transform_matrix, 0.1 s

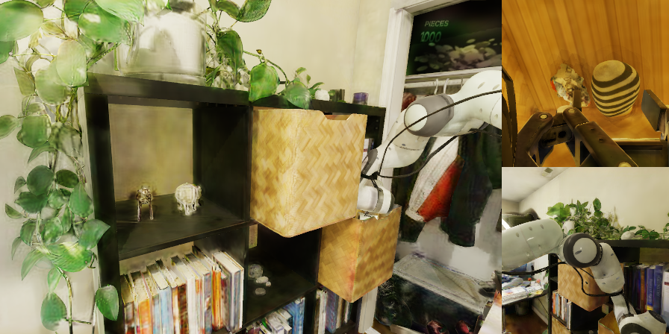R 538 -250 83, -6 24 -97, -26 -94 -22, 61. Camera 78 695 646, 77 -61 -18, -61 -79 3
matrix: 0.965 -0.255 -0.061 0.538 -0.233 -0.941 0.244 -0.250 -0.120 -0.221 -0.968 0.083; gripper: 0.061

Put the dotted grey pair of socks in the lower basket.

matrix: 0.978 -0.206 -0.024 0.550 -0.201 -0.969 0.144 -0.274 -0.053 -0.136 -0.989 0.108
